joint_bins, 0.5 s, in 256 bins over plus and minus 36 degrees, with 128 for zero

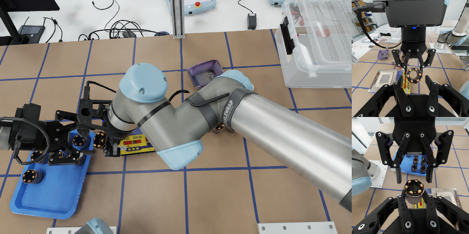R joints 128 -75 97 -130 -63 -53, 360 216 248, -6 53 -85, 100 9 -1, 50. L joints -53 -70 -122 -111 48 134, 357 247 275, 7 -79 -61, -100 -9 0, 70. Camera 179 -8 793, 41 4 -91, -3 -100 -6

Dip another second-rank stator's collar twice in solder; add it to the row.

127 126 128 131 128 127 31 130 128 131 124 129 130 203
